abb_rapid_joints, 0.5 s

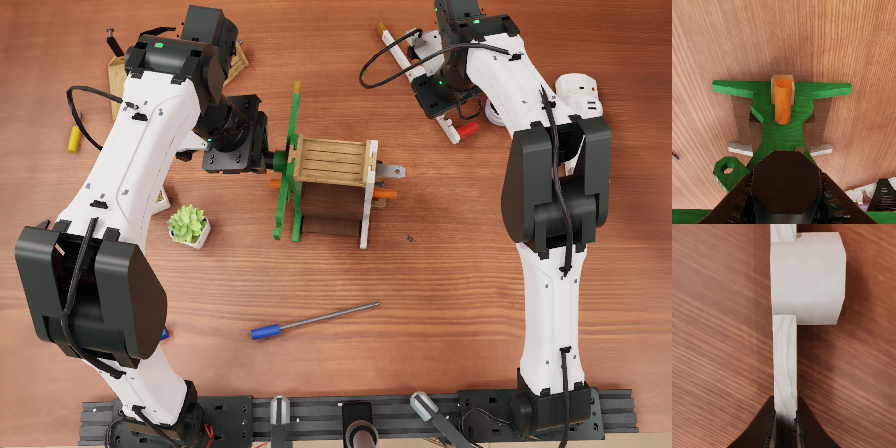R joints 10 141 116 -54 -6 -16, 507 -148 17, 17 14 -97, 44 -89 -5, 8. L joints -12 109 96 -74 18 -94, 353 125 152, -1 -31 -95, 99 -13 3, 24. Camera 27 19 880, 30 0 -95, -3 -100 -1
T_ROB_R: MoveAbsJ [10.3,140.5,116.0,-54.1,-6.1,-16.4], vmax, fine, tool0;
T_ROB_R: g_MoveTo 7.7;
T_ROB_L: MoveAbsJ [-12.3,108.7,95.5,-73.5,17.9,-94.0], vmax, fine, tool0;
T_ROB_L: g_MoveTo 23.8;

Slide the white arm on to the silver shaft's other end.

T_ROB_R: MoveAbsJ [10.3,140.2,115.2,-53.4,-6.1,-16.4], vmax, fine, tool0;
T_ROB_R: g_MoveTo 0.0;
T_ROB_L: g_MoveTo 0.0;
